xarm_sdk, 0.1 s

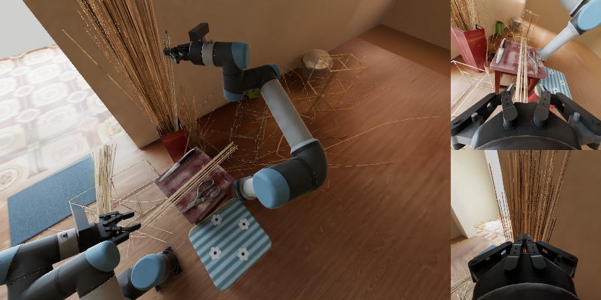R 499 -152 728, 83 55 -14, 54 -84 -10, 3. L 144 271 412, -4 -81 -58, -94 -16 30, 55. Camera -143 65 1075, 42 -31 -85, -60 -80 0
right.set_servo_cartesian([498.6, -151.7, 727.9, -144.2, -80.2, -2.7])
right.set_gripper_position(25)
left.set_servo_cartesian([143.9, 270.5, 411.9, 152.7, -49.3, -58.7])
left.set_gripper_position(550)

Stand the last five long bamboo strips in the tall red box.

right.set_servo_cartesian([500.8, -152.9, 713.5, -143.2, -80.0, -3.7])
right.set_gripper_position(3)
left.set_servo_cartesian([134.0, 269.1, 408.3, 152.5, -48.4, -58.6])
